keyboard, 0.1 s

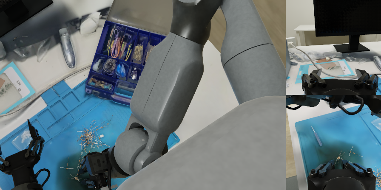R -169 943 9, -52 83 -18, -32 0 95, 19. L -338 862 134, -39 29 88, 91 -2 41, 89. Camera 955, 0 97 25, 100 0 0

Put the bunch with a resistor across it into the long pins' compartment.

R> f2
